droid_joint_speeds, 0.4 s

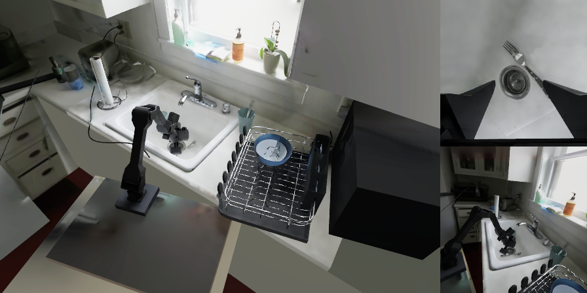R joints 1 131 64 5 2 72, 457 8 -108, 48 -2 -88, -83 -33 -45, 85. Camera -546 -543 1000, 67 20 -71, 29 -96 0

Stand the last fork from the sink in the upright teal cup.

[0.01, 0.19, 0.48, -0.86, -0.04, -0.92, 0.01]
